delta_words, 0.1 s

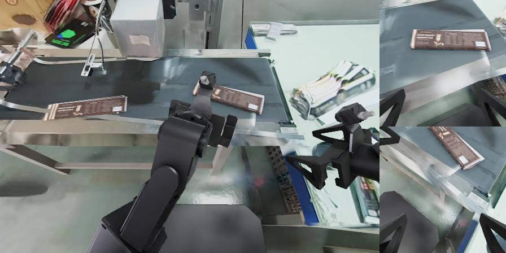R 257 348 150, -42 71 56, 80 0 60, 99. L 41 354 233, 30 67 68, 93 -5 -37, 99. Base. Camera 445, 0 86 50, 100 0 0

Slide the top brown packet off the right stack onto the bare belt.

R right 0 tipaway 0 L right 0 tipaway 0 B510499500
